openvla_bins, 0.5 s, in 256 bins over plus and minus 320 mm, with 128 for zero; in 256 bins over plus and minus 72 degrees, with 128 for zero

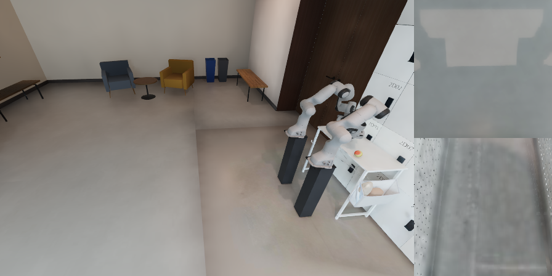R 1542 -4 2084, 16 49 86, 93 21 -29, 40. L 1642 -144 2285, -12 95 28, 92 21 -32, 38. Camera 1206, 0 -83 -56

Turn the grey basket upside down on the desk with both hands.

130 125 132 128 128 128 136 126 131 124 128 128 128 132
